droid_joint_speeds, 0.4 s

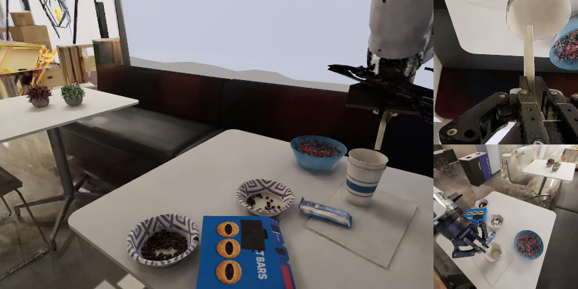R joints -29 -13 13 -157 -58 139 120, 365 -213 241, -1 -63 -78, 100 2 -2, 12. Camera 324 506 445, 53 -74 -41, -81 -58 -1

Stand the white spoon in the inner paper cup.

[0.01, 0.00, 0.01, 0.00, 0.03, -0.01, -0.02, 1.00]
